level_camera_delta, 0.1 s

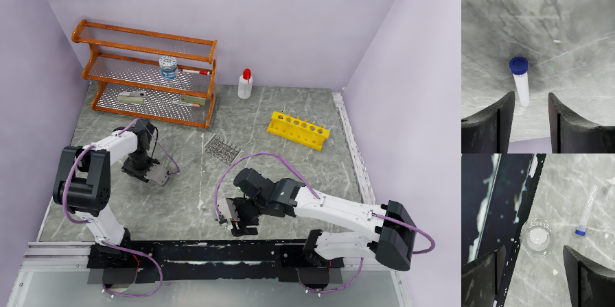R 59 844 245, -61 76 -20, -31 1 95, 61. L -302 928 466, -11 99 0, -40 -4 -91, 35. Camera 948, 5 86 51, 100 -6 0

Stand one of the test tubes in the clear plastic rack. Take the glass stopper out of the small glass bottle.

R491517501500502499499 L504515511504501499499
